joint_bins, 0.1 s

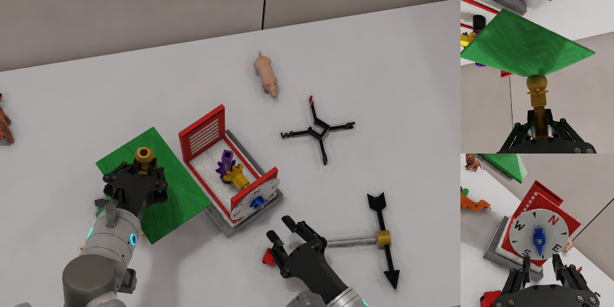R joints 43 40 -112 -84 19 -16 -60, 444 -86 95, 88 47 -2, 38 -69 62, 31. L joints -75 53 97 -114 83 -9 -45, 532 110 240, 80 -25 -54, 31 95 1, 14. Camera 183 39 1065, 39 -6 -92, -15 -99 0

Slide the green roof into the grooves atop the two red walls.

128 128 128 128 128 128 128 112 128 124 127 125 125 129 119 0
